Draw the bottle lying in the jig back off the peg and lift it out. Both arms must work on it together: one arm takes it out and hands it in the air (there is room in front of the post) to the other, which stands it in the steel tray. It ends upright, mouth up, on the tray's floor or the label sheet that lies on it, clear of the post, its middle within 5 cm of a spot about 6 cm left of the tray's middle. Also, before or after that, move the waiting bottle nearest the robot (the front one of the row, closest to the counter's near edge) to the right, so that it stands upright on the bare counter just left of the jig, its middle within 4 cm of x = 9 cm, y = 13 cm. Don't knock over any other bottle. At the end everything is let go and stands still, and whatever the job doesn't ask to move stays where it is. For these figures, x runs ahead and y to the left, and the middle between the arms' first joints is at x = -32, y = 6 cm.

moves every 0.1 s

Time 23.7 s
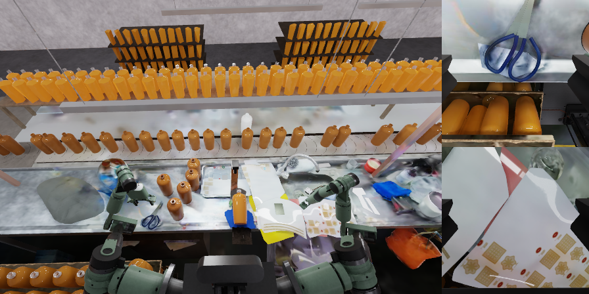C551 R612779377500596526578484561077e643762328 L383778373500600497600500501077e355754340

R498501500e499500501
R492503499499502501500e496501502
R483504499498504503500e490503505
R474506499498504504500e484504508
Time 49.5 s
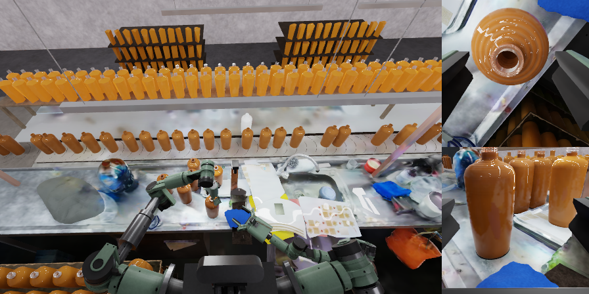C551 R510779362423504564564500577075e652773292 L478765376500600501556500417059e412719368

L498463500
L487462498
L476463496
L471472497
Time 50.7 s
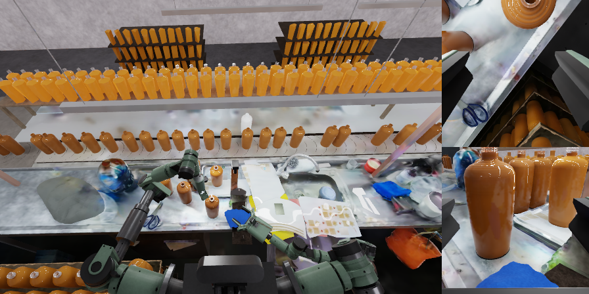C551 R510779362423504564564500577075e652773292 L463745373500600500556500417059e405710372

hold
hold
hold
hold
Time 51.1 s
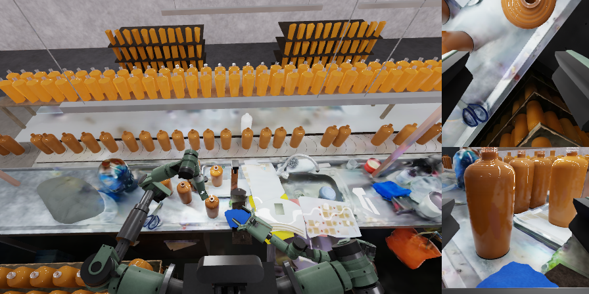C551 R510779362423504564564500577075e652773292 L463745373500600500556500417059e405710372

hold
hold
hold
hold
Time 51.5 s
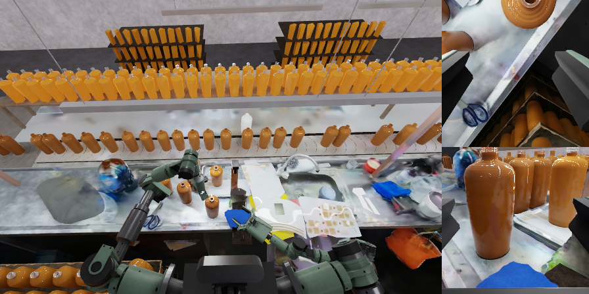C551 R510779362423504564564500577075e652773292 L463745373500600500556500417059e405710372

done
